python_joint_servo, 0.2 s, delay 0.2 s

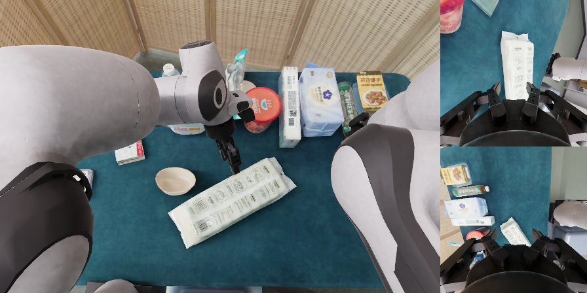R joints 1 -41 1 -153 0 114 46, 338 -241 321, 3 0 -100, -100 0 -3, 85. L joints -10 18 -13 -126 -26 120 9, 393 -15 112, -47 -28 -84, -72 -43 55, 61. Camera 157 -3 832, 36 2 -93, 9 -100 1
right.servo_j([0.014, -0.710, 0.009, -2.667, 0.002, 1.982, 0.804])
right.gripper.move(0.085)
left.servo_j([-0.173, 0.316, -0.233, -2.191, -0.454, 2.094, 0.156])
left.gripper.move(0.061)

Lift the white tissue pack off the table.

left.servo_j([-0.179, 0.402, -0.241, -2.137, -0.498, 2.107, 0.128])
